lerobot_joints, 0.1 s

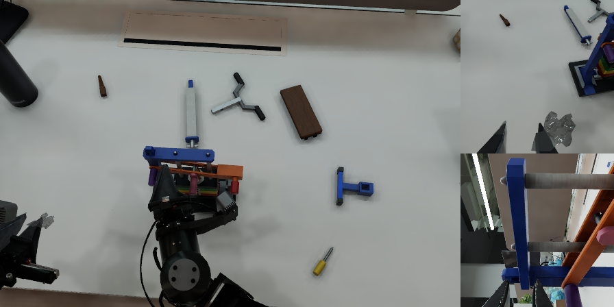R joints 59 125 68 60 43 86, 385 112 171, 96 27 2, 2 0 -100, 19. L joints 2 45 42 -31 10 7, 287 286 209, 80 -14 -58, -18 -98 0, 22. Camera 149 0 765, 42 2 -91, 5 -100 0
{"right_j1.pos": 59.0, "right_j2.pos": 124.6, "right_j3.pos": 68.4, "right_j4.pos": 60.0, "right_j5.pos": 43.2, "right_j6.pos": 86.2, "right_grip.pos": 21, "left_j1.pos": 1.9, "left_j2.pos": 45.4, "left_j3.pos": 42.1, "left_j4.pos": -30.7, "left_j5.pos": 9.7, "left_j6.pos": 7.0, "left_grip.pos": 25}

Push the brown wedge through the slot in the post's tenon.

{"right_j1.pos": 58.6, "right_j2.pos": 118.2, "right_j3.pos": 65.9, "right_j4.pos": 55.0, "right_j5.pos": 43.3, "right_j6.pos": 83.2, "right_grip.pos": 21, "left_j1.pos": 1.0, "left_j2.pos": 52.2, "left_j3.pos": 44.7, "left_j4.pos": -25.4, "left_j5.pos": 6.8, "left_j6.pos": 5.7, "left_grip.pos": 35}
